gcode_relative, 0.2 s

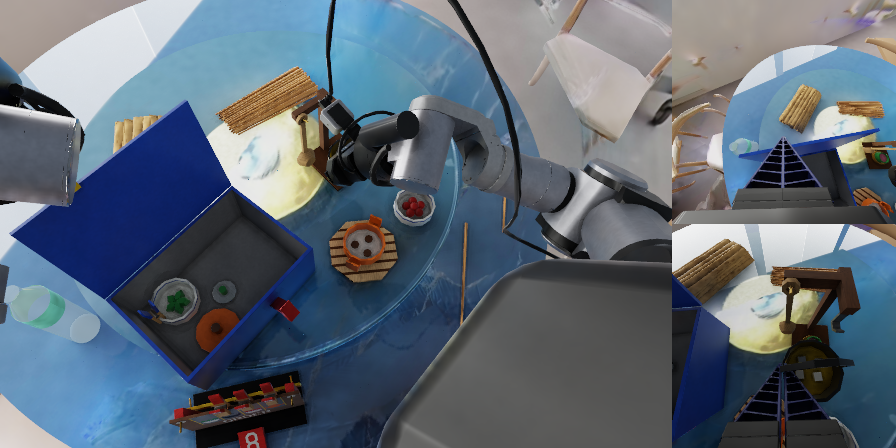R 485 -321 145, 67 -3 -74, -5 -100 0, 5. L 652 50 394, 72 -9 -69, -12 -99 0, 0. Camera 161 37 825, 31 -34 -89, -74 -67 0

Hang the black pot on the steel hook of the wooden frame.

T1 G91 G1 X7.0 Y-22.8 Z-5.0 A0.4 B-0.4 C-2.1 S0.0
